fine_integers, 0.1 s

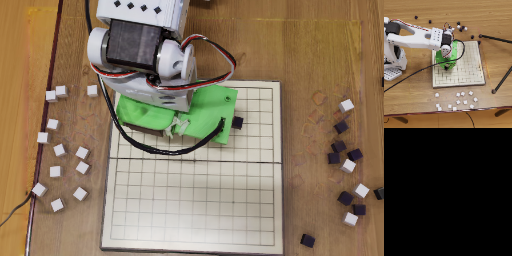R 203 -36 45, 0 0 -100, -98 22 0, 9. Camera 297 14 417, -24 -5 -97, -3 100 -4
20270,-3577,4455,-19572,24532,-13,911

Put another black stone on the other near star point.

20027,-4066,3649,-19555,24628,100,0
